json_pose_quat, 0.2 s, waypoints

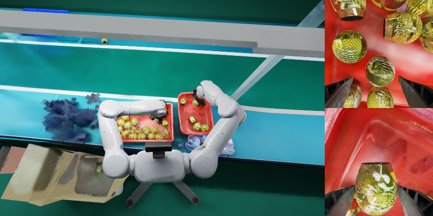R 464 -293 90, 0 7 -100, -88 -47 -3, 54. L 347 9 84, 1 3 -100, -16 99 2, 64. Camera -14 -18 1310, 34 0 -94, -3 -100 -1
{"right": {"position": [0.464, -0.293, 0.090], "rotation": [0.027, -0.856, 0.515, 0.019], "gripper": 0.054}, "left": {"position": [0.347, 0.009, 0.084], "rotation": [0.008, -0.082, 0.997, 0.012], "gripper": 0.064}}

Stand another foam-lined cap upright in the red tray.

{"right": {"position": [0.446, -0.240, 0.142], "rotation": [0.120, -0.826, 0.547, 0.056], "gripper": 0.025}, "left": {"position": [0.357, -0.008, 0.135], "rotation": [0.031, -0.065, 0.995, -0.065]}}
